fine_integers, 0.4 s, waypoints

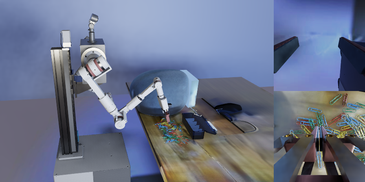R 549 -300 23, 29 3 -96, 10 -100 0, 1. L 284 432 -336, 30 0 -95, 1 -100 0, 78. Base. Camera 25 -1959 873, 17 92 -34, 98 -18 0
54869,-29992,2347,-30852,-1493,-4605,118,28390,43155,-33600,-31034,-89,-4822,7820,0,0,0

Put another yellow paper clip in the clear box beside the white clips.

54773,-29998,3012,-30879,-1457,-4516,0,28419,43135,-33594,-31040,-94,-4831,7820,-3,-2,-5
